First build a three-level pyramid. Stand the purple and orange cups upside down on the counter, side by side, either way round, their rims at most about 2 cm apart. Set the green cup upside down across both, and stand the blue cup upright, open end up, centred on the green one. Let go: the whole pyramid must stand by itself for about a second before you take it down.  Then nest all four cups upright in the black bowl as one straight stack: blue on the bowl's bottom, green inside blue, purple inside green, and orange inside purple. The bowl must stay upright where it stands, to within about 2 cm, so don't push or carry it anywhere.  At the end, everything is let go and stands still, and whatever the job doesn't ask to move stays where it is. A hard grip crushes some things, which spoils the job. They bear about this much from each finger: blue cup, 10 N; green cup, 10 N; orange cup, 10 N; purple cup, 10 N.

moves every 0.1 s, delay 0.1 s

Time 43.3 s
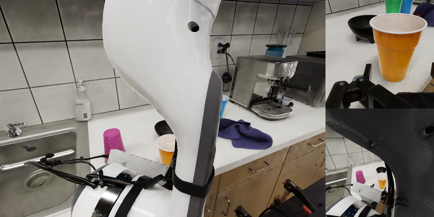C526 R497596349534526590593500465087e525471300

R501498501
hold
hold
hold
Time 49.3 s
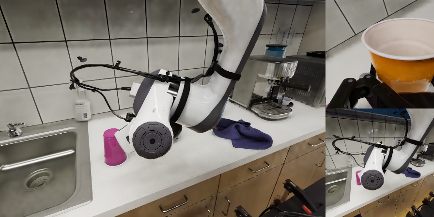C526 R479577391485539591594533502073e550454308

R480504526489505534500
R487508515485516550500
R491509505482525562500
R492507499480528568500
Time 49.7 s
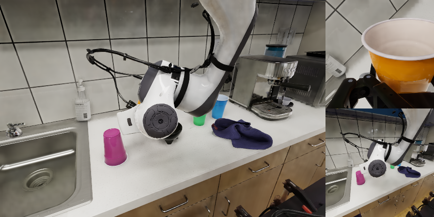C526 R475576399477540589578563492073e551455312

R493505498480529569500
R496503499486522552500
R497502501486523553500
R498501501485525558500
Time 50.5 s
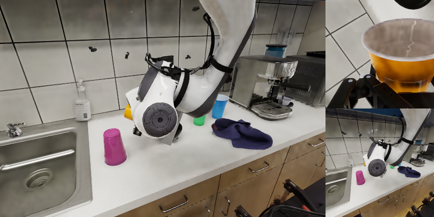C526 R473578398475542587456575451073e553456316

R500501500481534573500
R495509508486522556500
R491516513491511539500
R489521517495503524500
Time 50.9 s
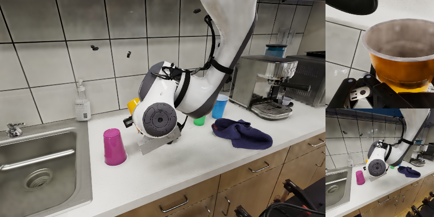C526 R472578399474542587411523462073e555457319

R491518515497501515500
R491518511499500510500
R491516507500499509500
R492515505501498508500
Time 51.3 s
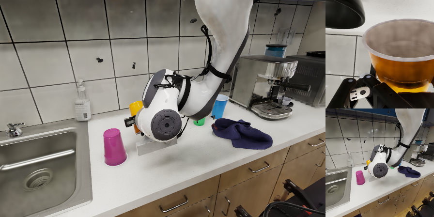C526 R471583403469540586408509463073e554461325

R493514504501498507500
R495513504500498506500
R496512504500498506500e503513517
R496511504501498506500e505513517
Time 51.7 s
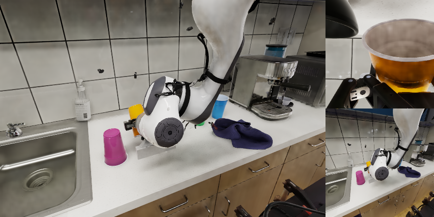C526 R469587404465539585408505460073e554464328

R497511504501498506500
R497510503500499505500
R497507502500500504500
R496503501500500503500
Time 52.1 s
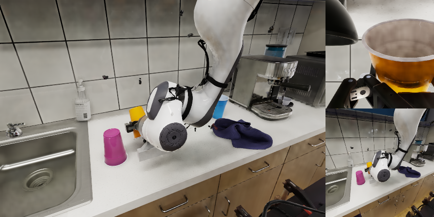C526 R469589405463537585409502459073e555466331

R496500500500500503500
R497500500
R498500499
R498501499
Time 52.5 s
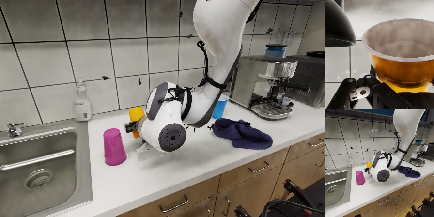C526 R468590405462537585409501459073e555467332

hold
hold
hold
hold
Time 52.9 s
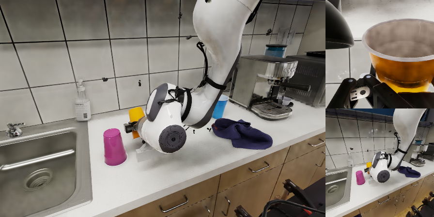C526 R468590405462536585409500459073e554468332

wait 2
R496506494
R492512487
R491519484
R492523483
R497520483e495513510
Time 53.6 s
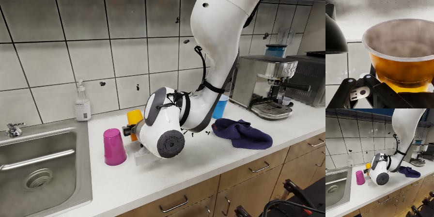C526 R466593402461536585409499459073e553469333

R502515483e500509508
R506511483
R511509483
R513511482
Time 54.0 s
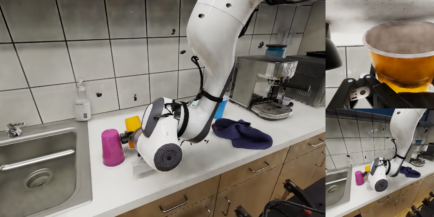C526 R465597398461535585409499459073e552472335

R513513481
R512511486e505503505
R509508491e505503505
R507504495
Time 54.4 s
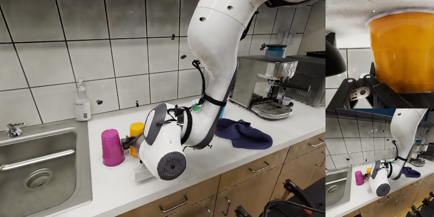C526 R467599393461536585409499459073e552473336

R506502498
R505500498
R505500498
R504500498501499499514
